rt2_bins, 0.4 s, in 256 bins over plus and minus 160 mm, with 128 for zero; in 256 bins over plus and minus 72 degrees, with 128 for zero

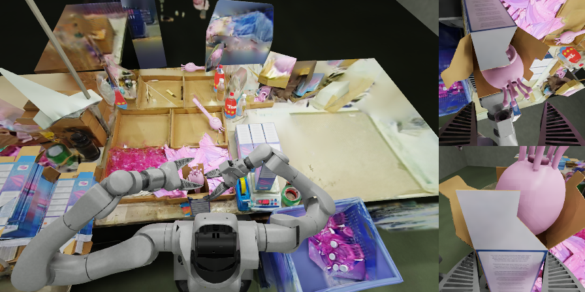R 268 51 278, -24 78 -58, 96 29 0, 104. L 265 84 446, 46 -64 -61, 89 32 33, 105. Camera -173 9 1280, 56 -2 -82, 0 -100 3

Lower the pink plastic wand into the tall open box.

0 128 128 128 128 128 128 56 128 128 130 128 128 128 21
